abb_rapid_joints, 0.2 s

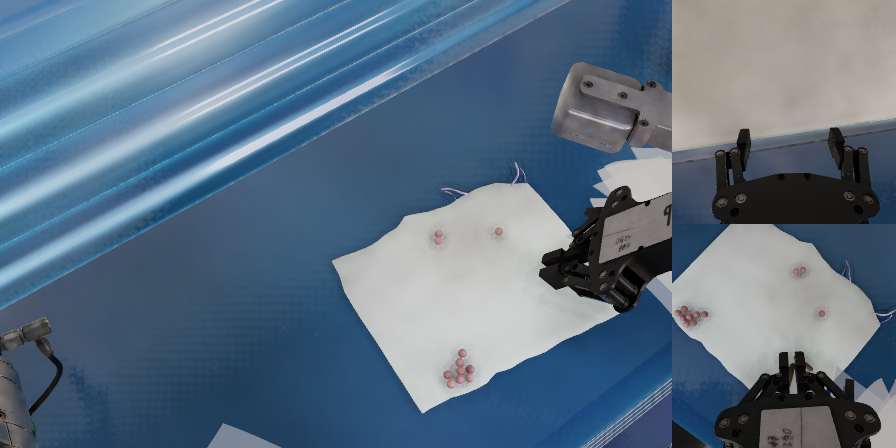R joints 23 61 -58 -122 68 39 -24, 371 -127 23, 50 37 -78, 61 -79 1, 5. L joints -1 9 1 -101 -6 27 -9, 569 235 119, 96 -13 -26, -13 -99 0, 70. Camera 172 210 563, 48 -34 -81, -57 -82 0
T_ROB_R: MoveAbsJ [22.9,61.1,-58.1,-121.7,68.0,38.9,-24.0], vmax, fine, tool0;
T_ROB_R: g_MoveTo 5.4;
T_ROB_L: MoveAbsJ [-1.0,8.6,0.7,-101.1,-6.5,27.0,-9.0], vmax, fine, tool0;
T_ROB_L: g_MoveTo 69.8;

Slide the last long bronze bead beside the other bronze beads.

T_ROB_R: MoveAbsJ [22.8,61.0,-58.3,-121.6,67.9,38.9,-23.9], vmax, fine, tool0;
T_ROB_R: g_MoveTo 0.5;
